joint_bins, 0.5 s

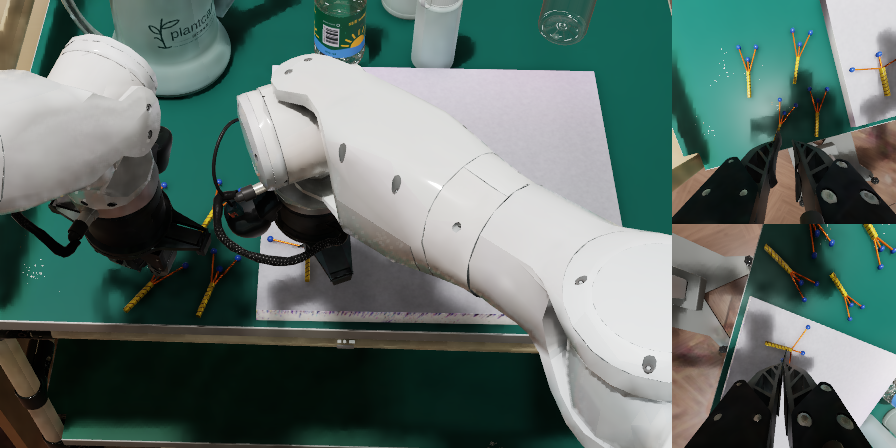R joints -11 -94 -9 -41 0 25 65, 554 48 54, 22 -1 -98, 91 37 20, 4. L joints -14 -63 50 -71 -140 49 16, 511 211 64, 7 -2 -100, -27 -96 0, 15. Camera 26 14 870, 56 1 -83, 4 -100 1

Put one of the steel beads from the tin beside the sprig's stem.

123 124 127 139 127 122 124 0 128 128 128 128 128 128 128 50
